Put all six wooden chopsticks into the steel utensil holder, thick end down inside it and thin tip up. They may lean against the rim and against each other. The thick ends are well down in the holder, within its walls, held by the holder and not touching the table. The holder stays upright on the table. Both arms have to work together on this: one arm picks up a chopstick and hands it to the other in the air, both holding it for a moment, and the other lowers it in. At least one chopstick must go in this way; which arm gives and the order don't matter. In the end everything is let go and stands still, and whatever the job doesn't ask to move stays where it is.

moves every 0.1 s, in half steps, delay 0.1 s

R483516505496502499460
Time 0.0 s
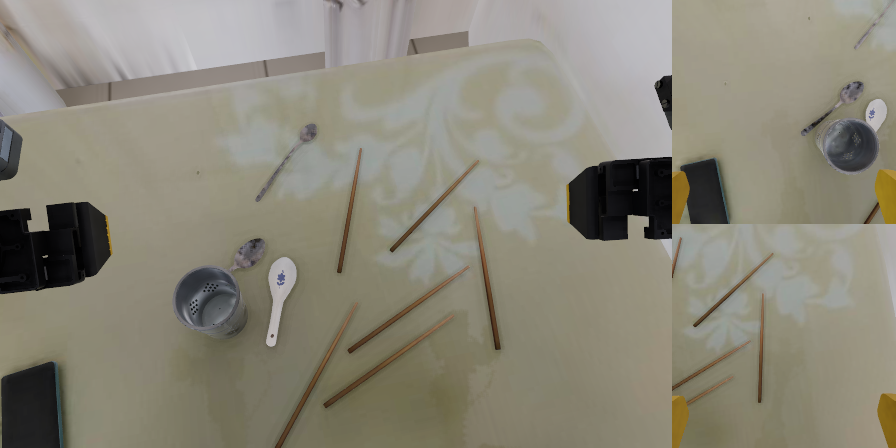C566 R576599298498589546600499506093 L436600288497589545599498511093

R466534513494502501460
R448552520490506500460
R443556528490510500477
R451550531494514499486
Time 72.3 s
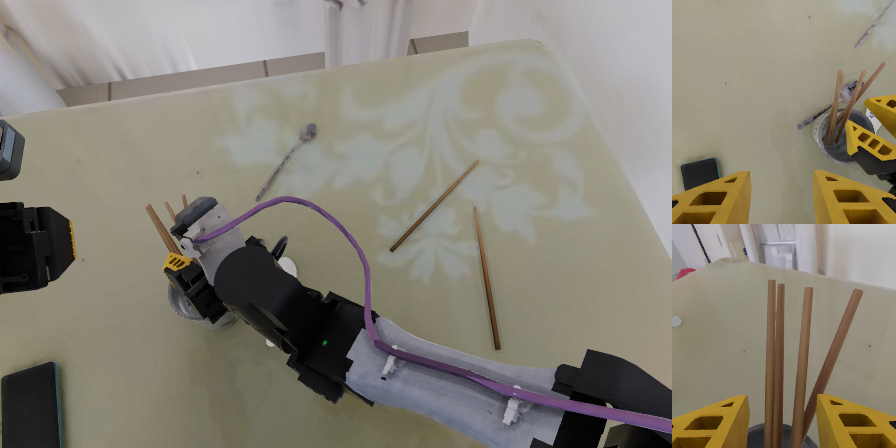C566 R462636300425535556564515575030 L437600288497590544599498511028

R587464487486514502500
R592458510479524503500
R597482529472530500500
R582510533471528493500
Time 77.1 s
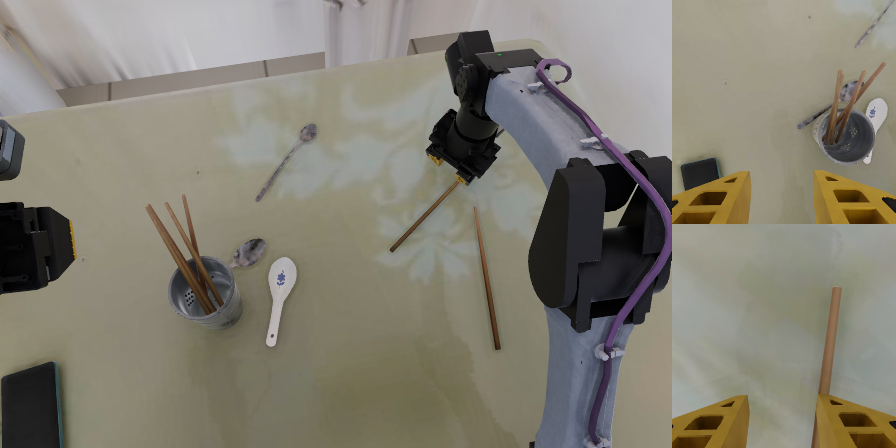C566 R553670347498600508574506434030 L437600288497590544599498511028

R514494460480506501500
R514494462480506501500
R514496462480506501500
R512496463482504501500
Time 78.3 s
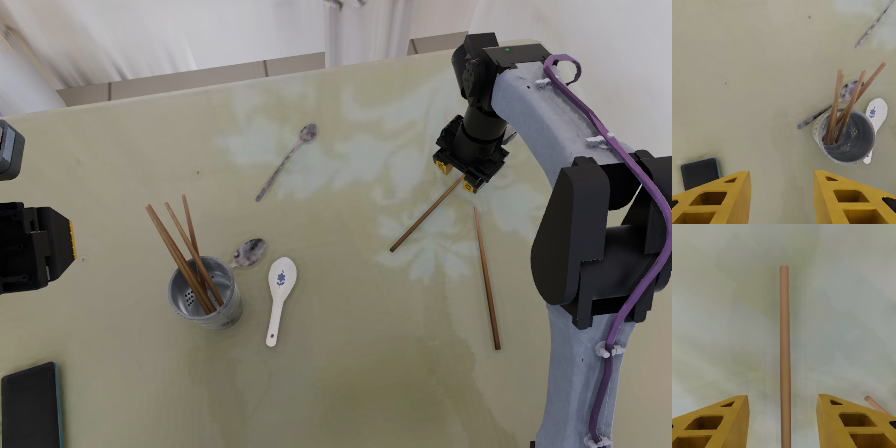C566 R555669342499600499572500431030 L437600288497590544599498511028

hold
R500508500
R500514502
R502520502
R502526502
R501530504
R501530508
R500524512
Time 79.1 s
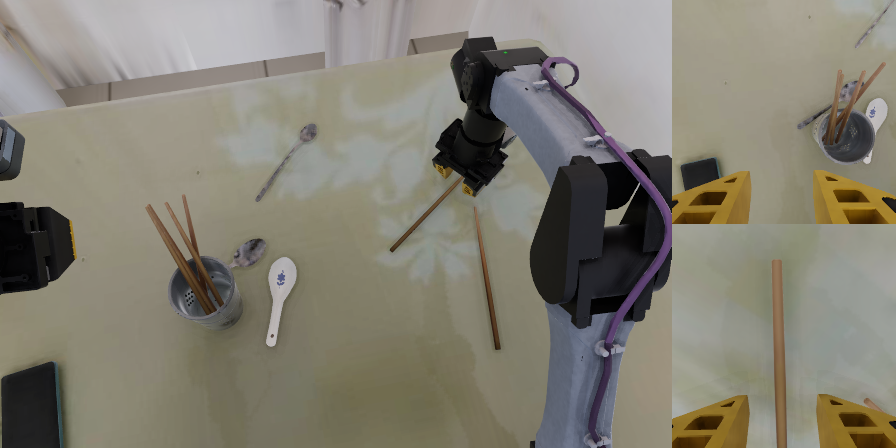C566 R556671341499600496572498431030 L437600288497590544599498511028

R500518512
R500514512
R500512510
R500512510
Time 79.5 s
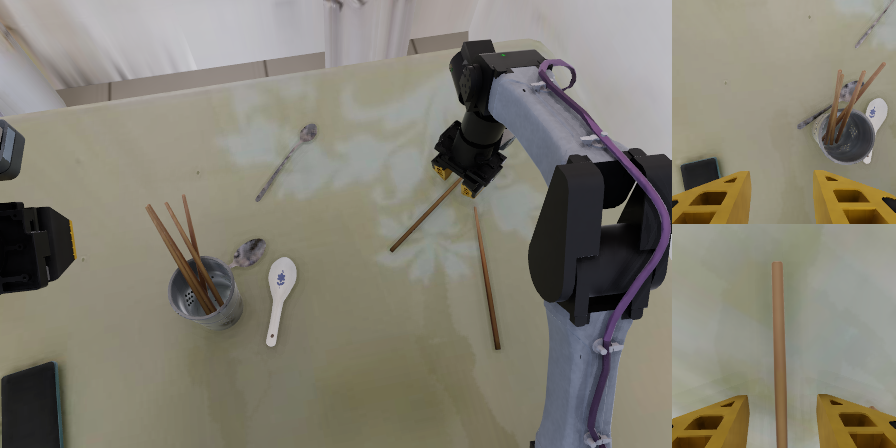C566 R555672341499600496572498431030 L437600288497590544599498511028

R500512510
R500508510
R501506508
R499504506
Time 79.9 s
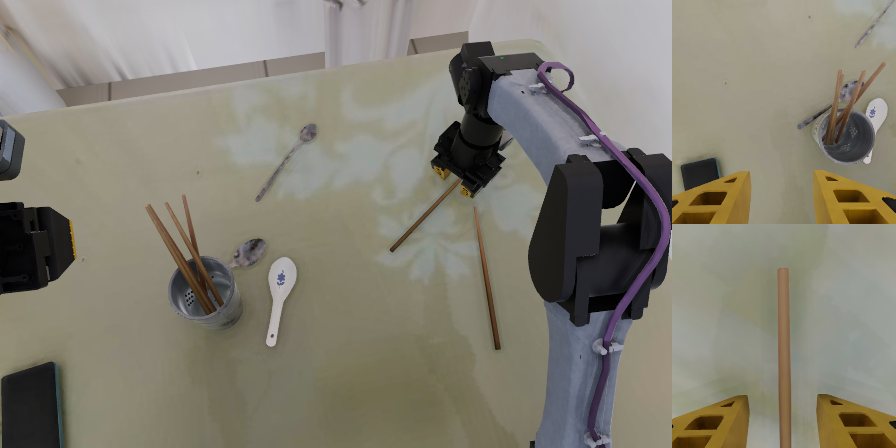C566 R555673342499600498572499431030 L437600288497590544599498511028

hold
hold
R500502502500500500470
R500502502500500500470
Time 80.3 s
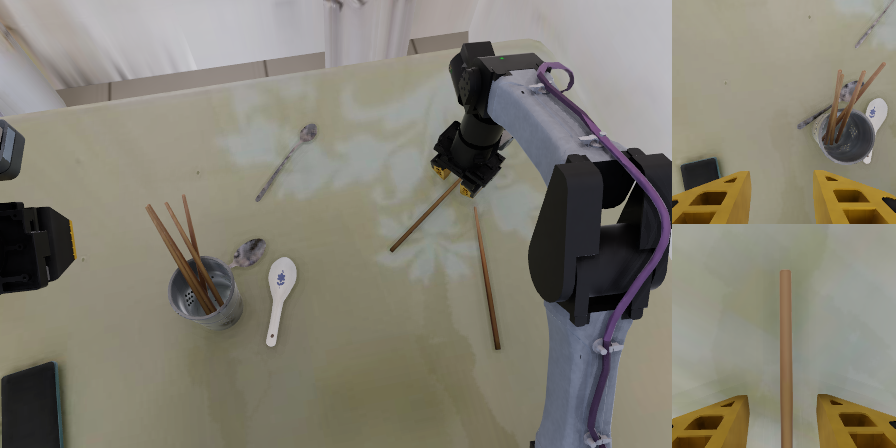C566 R555673342498600499572500431013 L437600288497590544599498511028

R502502500500500500488
hold
hold
hold
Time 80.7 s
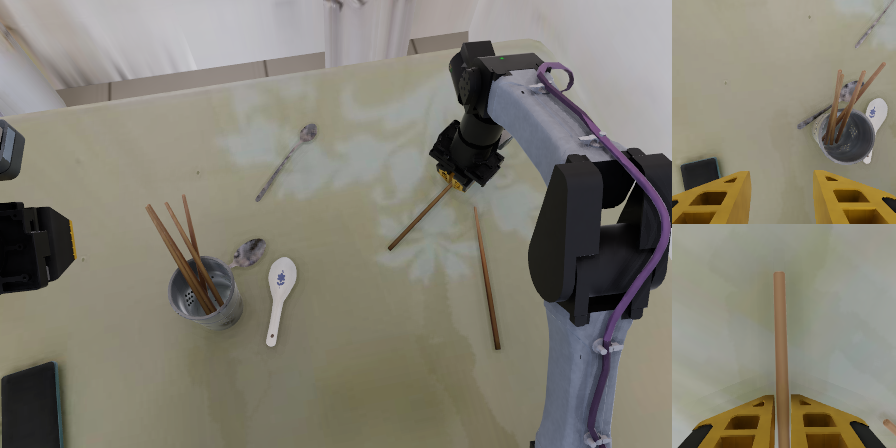C566 R555673342498600499572501431004 L437600288497590544599498511028

R497478495500498500497
R493452495502496500497
R476418486510490502497
R459386477516484502497
R432356467528474504497
R439366472526476504497
R429366473534470505497
R425374474538468506497
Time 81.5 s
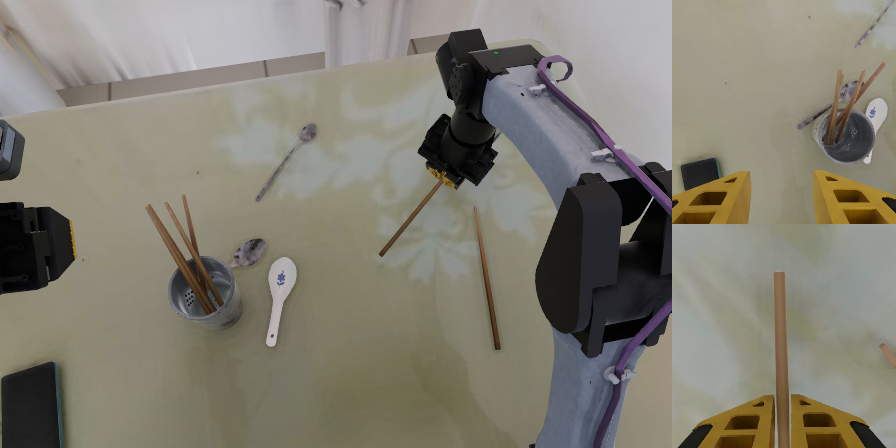C566 R546659338496600508579508439004 L437600288497590544599498511028

R414374465542462506497
R401358471549458510497
R427378491543468509497
R430378493545470509497
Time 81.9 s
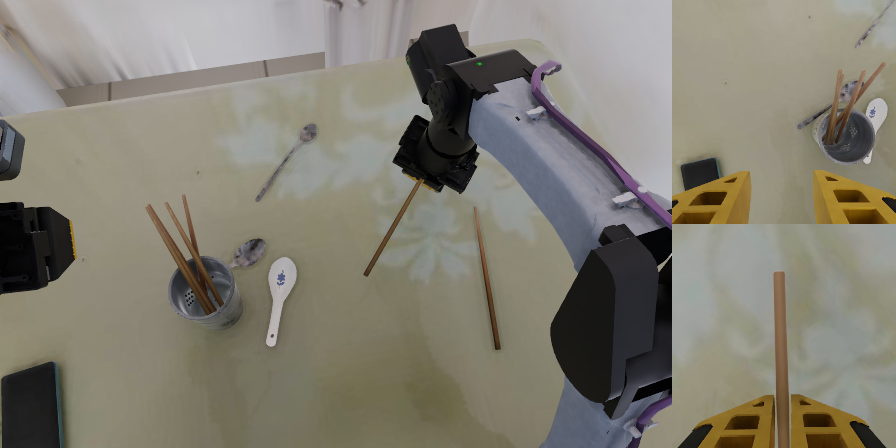C566 R532645331490597521588518456004 L437600288497590544599498511028

R425386486545470509497
R411376474549464508497
R392362467555460509497
R425380484549472508497
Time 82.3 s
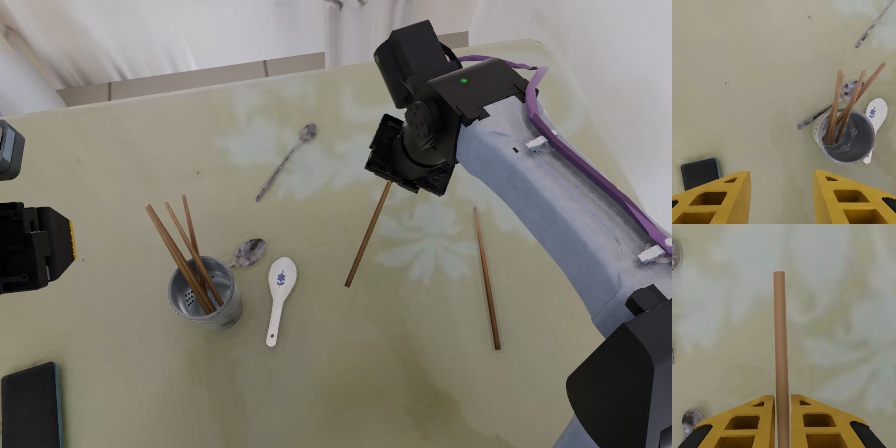C566 R520637326483594530593526473004 L437600288497590544599498511028

R433384488549474508497
R431388487549474508497
R414376479555468509497
R395360470559462511497
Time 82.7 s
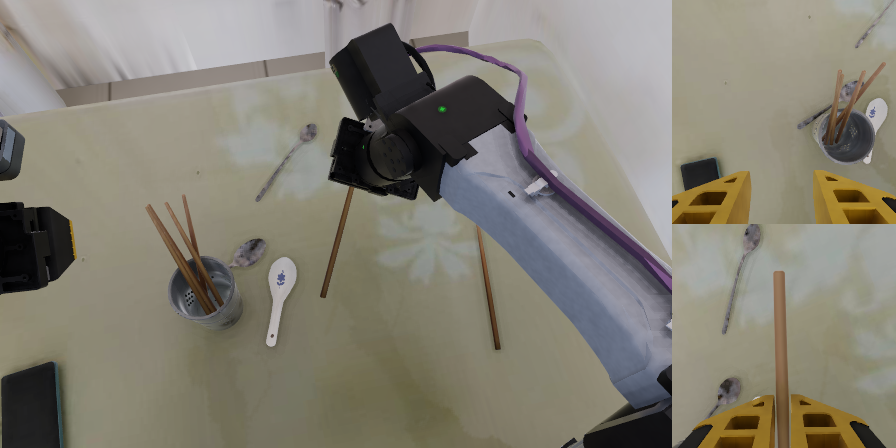C566 R508628322475588540595531490004 L437600288497590544599498511028

R430376483551474510497
R435372488553476512497
R427364487555476512497
R410346480562470516497
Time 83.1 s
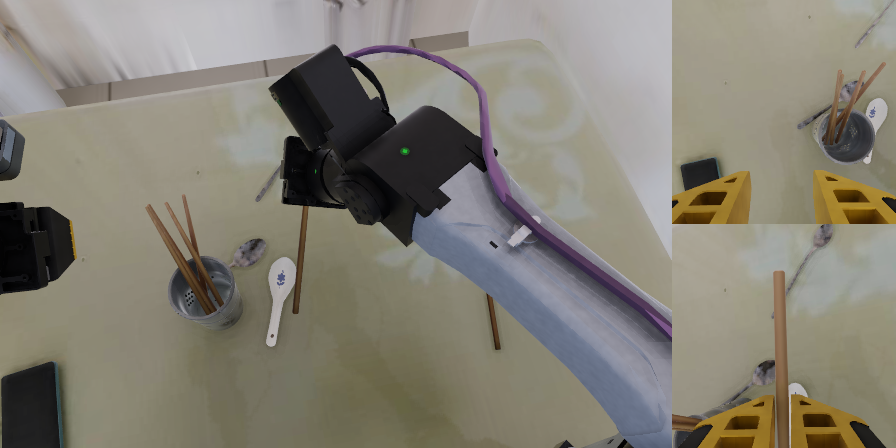C566 R496622317467582547594532509004 L437600288497590544599498511028

R425352484554476518497
R435352490555478523497
R442358493557478523497
R451366492553480522497
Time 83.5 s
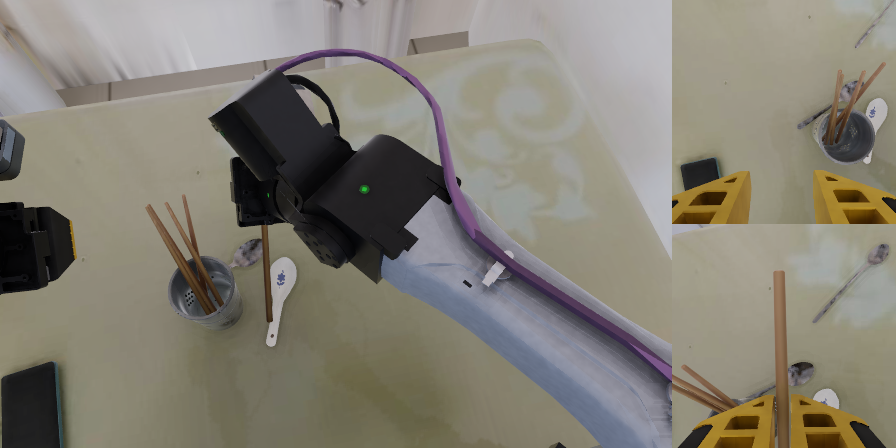C566 R484615313458574552591532527004 L437600288497590544599498511028

R437376478555474523497
R433390474557470523497
R430402469561468524497
R430404471561468524497
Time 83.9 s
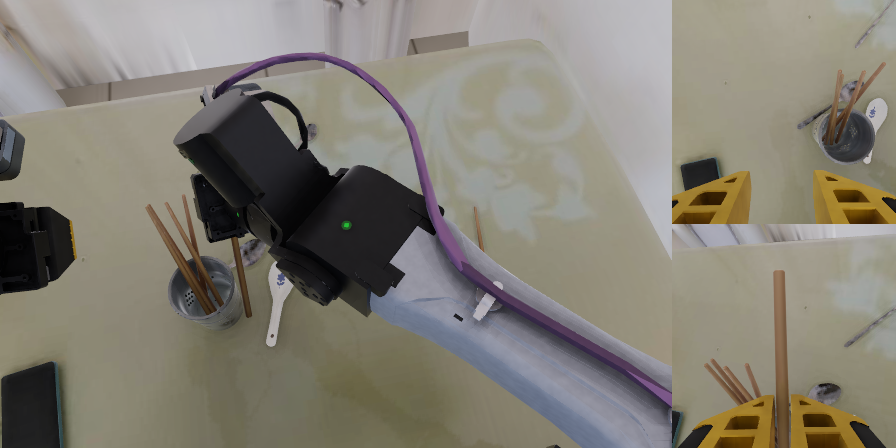C566 R472613308445564554582528549004 L437600288497590544599498511028

R448396482555476525497
R453386487552480528497
R461386490548482530497
R464392484544482527497
